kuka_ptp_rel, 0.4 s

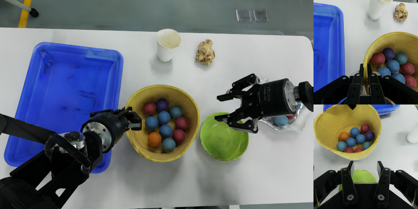R joints 66 -22 -5 84 65 -24 -14, 321 -8 182, 8 59 -81, 97 -22 -6, 52. L joints -5 39 -48 -104 -80 24 -21, 321 229 142, 54 -31 -78, -17 -95 26, 9. Camera 158 198 714, 30 -8 -95, -1 -100 8

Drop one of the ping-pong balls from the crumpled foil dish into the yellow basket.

R: PTP_REL {A1 0.54, A2 -7.86, A3 -5.76, A4 -0.57, A5 -6.20, A6 0.27, A7 -2.65}
R: GRIP(52.4)
L: GRIP(0.0)
